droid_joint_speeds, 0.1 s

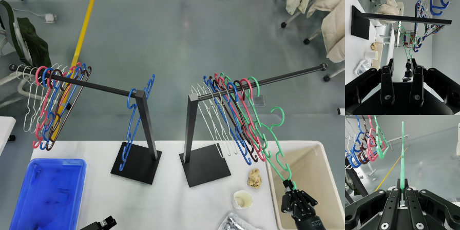R joints -44 -63 97 106 89 23 -17, 359 -392 390, 96 25 -10, 21 -93 -29, 6. L joints 28 52 -69 -108 -123 31 38, 239 191 336, 58 -82 -5, 9 1 100, 39. Camera 159 -25 1223, 48 2 -88, 2 -100 -1

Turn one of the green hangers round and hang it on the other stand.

[0.72, 0.14, -0.41, -0.32, -0.55, 0.25, 0.32, 1.00, 0.04, -0.08, -0.07, 0.00, 0.02, 0.05, -0.03, 0.54]
